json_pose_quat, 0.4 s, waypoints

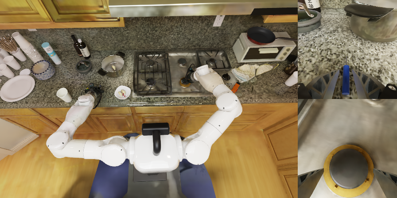R 615 -286 30, 46 17 -87, 36 -93 0, 82. L 559 454 33, 83 -1 -55, 0 -100 1, 22. Camera -160 18 1092, 49 1 -87, 0 -100 -2
{"right": {"position": [0.615, -0.286, 0.030], "rotation": [0.044, -0.951, -0.176, -0.252], "gripper": 0.082}, "left": {"position": [0.559, 0.454, 0.033], "rotation": [0.008, 0.881, 0.002, 0.472], "gripper": 0.022}}

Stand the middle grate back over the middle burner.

{"right": {"position": [0.627, -0.195, 0.075], "rotation": [0.024, -0.934, -0.089, -0.345], "gripper": 0.078}}
